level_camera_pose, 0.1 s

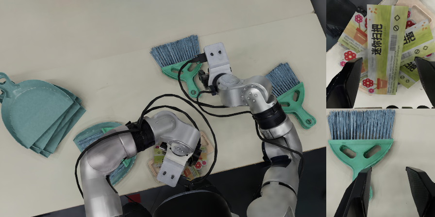R 122 856 346, -19 77 61, 95 0 30, 41. L 39 883 118, -6 99 -11, -90 0 43, 62. Camera 937, 0 96 27, 100 0 0
R530714336481577561595500530041 L510721279494599489410500543062

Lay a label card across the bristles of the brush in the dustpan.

R530714336481577561595500530042 L511719281495600492412499547063
